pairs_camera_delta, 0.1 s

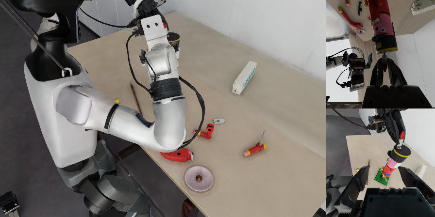R -18 -160 700, -12 -26 96, 96 -29 4, 69. L 3 -242 743, 63 78 -5, 74 -58 34, 11. Camera 624, 0 -73 -69

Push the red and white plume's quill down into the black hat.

R: position x=+0 y=+0 z=+0 rotation rx=+0.0 ry=-0.1 rz=-0.1 grip=-1 | L: position x=+2 y=+6 z=+6 rotation rx=+0.3 ry=-0.1 rz=+0.4 grip=-11
